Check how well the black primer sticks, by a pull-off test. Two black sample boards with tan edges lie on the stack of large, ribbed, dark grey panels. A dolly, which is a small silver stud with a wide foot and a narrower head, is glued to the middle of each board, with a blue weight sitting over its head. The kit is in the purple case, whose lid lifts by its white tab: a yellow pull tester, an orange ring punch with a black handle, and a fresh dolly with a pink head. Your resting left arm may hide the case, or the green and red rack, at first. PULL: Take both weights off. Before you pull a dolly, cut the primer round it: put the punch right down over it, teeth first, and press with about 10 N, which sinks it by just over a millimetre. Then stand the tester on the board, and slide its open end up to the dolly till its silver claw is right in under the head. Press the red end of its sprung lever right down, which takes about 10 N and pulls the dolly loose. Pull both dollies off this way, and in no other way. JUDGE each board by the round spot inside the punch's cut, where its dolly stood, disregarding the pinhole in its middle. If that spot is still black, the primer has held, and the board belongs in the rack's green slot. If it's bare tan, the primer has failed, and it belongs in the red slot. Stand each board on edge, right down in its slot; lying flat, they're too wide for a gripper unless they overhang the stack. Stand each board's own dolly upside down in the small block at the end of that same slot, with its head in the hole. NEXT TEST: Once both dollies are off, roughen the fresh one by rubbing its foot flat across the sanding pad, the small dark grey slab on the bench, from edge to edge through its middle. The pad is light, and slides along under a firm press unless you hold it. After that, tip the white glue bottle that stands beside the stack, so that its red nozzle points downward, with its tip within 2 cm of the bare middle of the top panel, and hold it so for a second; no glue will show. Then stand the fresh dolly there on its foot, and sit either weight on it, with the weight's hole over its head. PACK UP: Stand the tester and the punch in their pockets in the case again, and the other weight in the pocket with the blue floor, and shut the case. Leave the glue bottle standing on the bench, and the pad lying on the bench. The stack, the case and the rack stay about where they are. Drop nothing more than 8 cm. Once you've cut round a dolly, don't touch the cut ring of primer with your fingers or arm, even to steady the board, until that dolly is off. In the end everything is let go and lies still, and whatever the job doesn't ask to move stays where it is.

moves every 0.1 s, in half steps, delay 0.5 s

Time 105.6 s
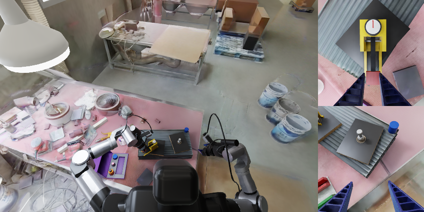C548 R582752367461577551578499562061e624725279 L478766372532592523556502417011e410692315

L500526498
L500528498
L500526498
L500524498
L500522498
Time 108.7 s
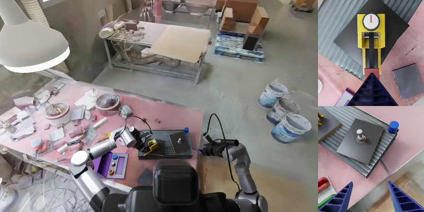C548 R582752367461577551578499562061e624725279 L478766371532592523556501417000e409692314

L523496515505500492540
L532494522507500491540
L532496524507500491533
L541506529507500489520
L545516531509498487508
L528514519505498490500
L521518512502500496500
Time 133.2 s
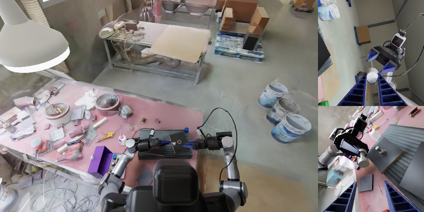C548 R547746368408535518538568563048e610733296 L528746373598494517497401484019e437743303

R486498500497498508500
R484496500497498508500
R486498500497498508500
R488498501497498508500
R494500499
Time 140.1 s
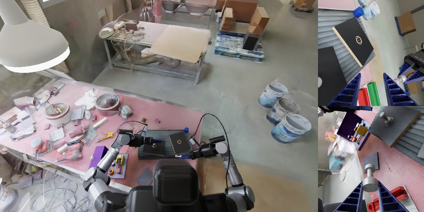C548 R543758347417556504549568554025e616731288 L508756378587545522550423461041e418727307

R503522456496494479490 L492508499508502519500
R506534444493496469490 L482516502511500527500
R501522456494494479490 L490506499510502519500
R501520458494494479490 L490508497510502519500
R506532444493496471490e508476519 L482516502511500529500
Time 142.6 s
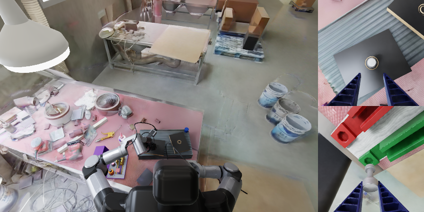C548 R549789292507597476584507554026e604724312 L494768379528584546584502445041e419713317

R501506488499498494490
R503506488499498494490e481482522
R503506490499498494490e479472528
R504502496
hold
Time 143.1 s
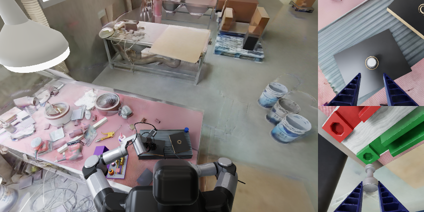C548 R549791288515595473584502555026e598721318 L494768379528584546584502445041e419713317

hold
hold
R500506500
R498510502
R498512502502500500490
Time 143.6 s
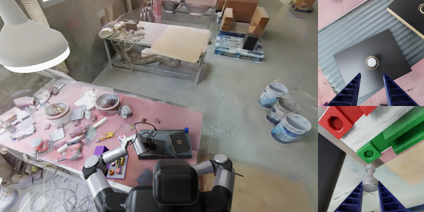C548 R549792286519594473583499556026e595719321 L494768379528584546584502445041e419713317

R498512500e494480513
R498512498e494476515
R503510506502500500490
R500510502
R500512502
R498512500
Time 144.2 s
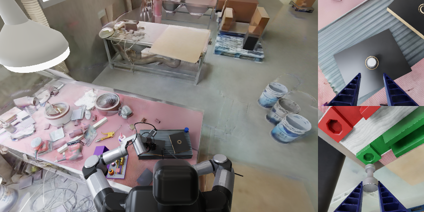C548 R548794286519594473583500556026e594719321 L494768379528584546584502445041e419713317

R500512500502500500490e498494504
R500512500e497494506
R500508502
R500508502
R500510500
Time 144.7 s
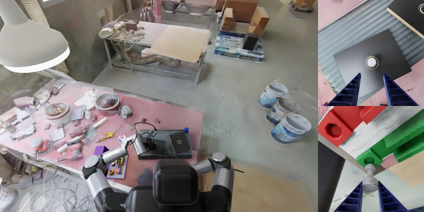C548 R548797287519595474583499556026e593717323 L494768379528584546584502445041e419713317

R500512498
R500514498
R502508498
R502508498
R500512498
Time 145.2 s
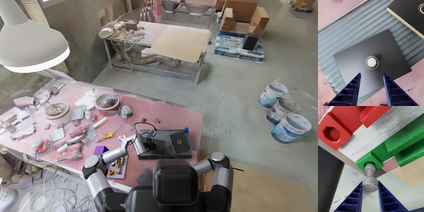C548 R548799287518595475583498555026e593717323 L494768379528584546584502445041e419713317

R500512498
R500506498
R500500500
hold
R500498500
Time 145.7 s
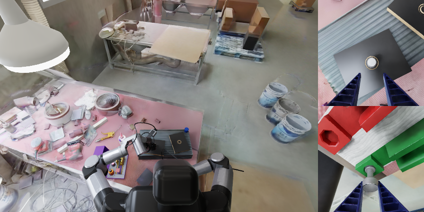C548 R548802287518595475583498555026e592718323 L494768379528584546584502445041e419713317

hold
L502504504
L503510506
L503510506
L504510504
L505512507
L504512504
L504512504
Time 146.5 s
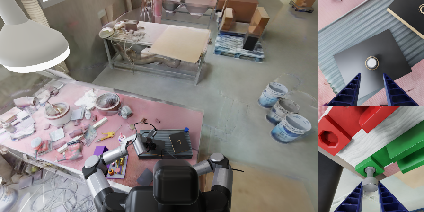C548 R548802287519595475583499556026e592718323 L494769380528584546584502445041e419714317

L505512507
L503510506
L503510506
L505512507
L504512504
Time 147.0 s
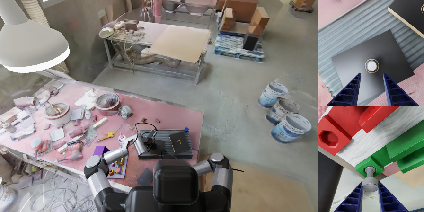C548 R548802287518595475583499556026e592718323 L495772381528584546584502446041e420715317

L504512504
L503512506
L504510504
L503512506
L505514507
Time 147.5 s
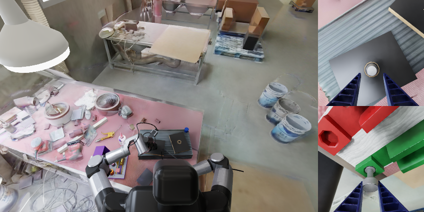C548 R548802287518595475583499556026e592718323 L496774383528584546584502445041e422716318

L504512504
L502506502
hold
hold
hold
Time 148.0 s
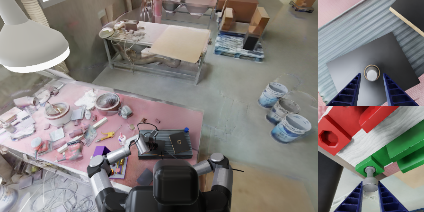C548 R548802287518595475583499556026e592718323 L497777384528584546584502445041e423717318

R500500500500500500521 L500500500500500500466
R500500500500500500521 L500500500500500500466
R500500500500500500515 L500500500500500500480
L500500500500500500489
L500500500500500500489
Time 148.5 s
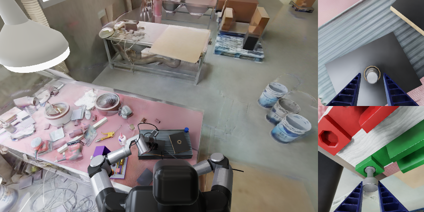C548 R548802287518595475583499556026e592718323 L497778385528584546584502446041e424718318

L500500500500500500489
hold
L500490500
L500480500
L498466498
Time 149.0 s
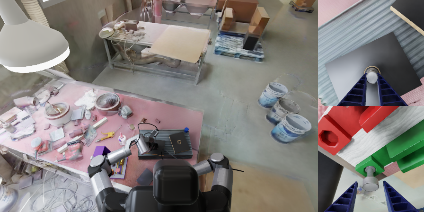C548 R548802287518595475583499556045e592718323 L497778385528584546584502446019e424717318

L495460493
L496472496
R500484502 L488470481
R498470502 L476458463
R498480504 L485470476
R500494502 L499490494
L500500498
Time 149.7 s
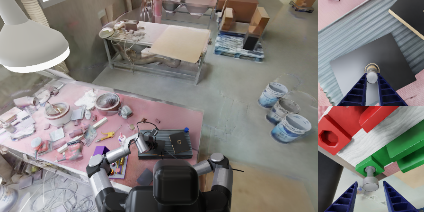C548 R548802287518595475583499556045e592718323 L496772383528584546584502445020e422715318

hold
hold
hold
hold
hold
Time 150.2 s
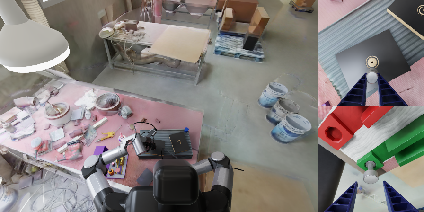C548 R548798287518595475583499556045e594715323 L493767379528584546584502445020e418713316

hold
R498472504 L512492497494500483490
R497444506 L525486495487500468490
R492448533506500515500 L522484500485498468490
R492462555509502529500 L524484501487498468490
R495476542506504523500 L516488504492498479490
R496476540506504523500 L512492501492498479490
R495470550507504531500 L522486498489498471490
R497478542506504521500 L514492502490498481490
R496478540506504521500 L516490502492498479490
R492470551507504531500 L524484499489498471490
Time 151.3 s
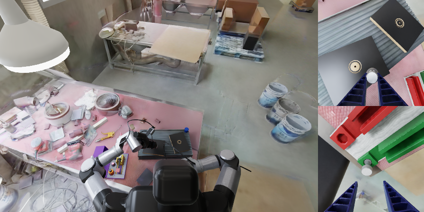C548 R547787296506598479584507554045e603706321 L500763377550579536581474447020e415715313

R499478544506506521500 L516492500490498479490
R497480544506506521500 L516490502492498479490
R492472553507504531500 L524484501489500473490
R499480544506506521500 L516492502490498479490
R499478544504506521500 L516490504490498479490e513530489
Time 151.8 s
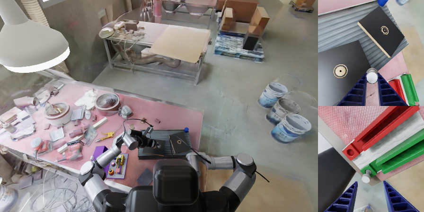C548 R545780308480597484580525554045e617696312 L505760376567568529572451451020e415719310

R494470554505504531500 L522486498489498473490
R503480549506506521500 L514490500492498479490
R501480544506506521500 L514490500490498479490
R496470556507504531500 L522486500487498470490
R503480547506506521500 L516494502490498479490
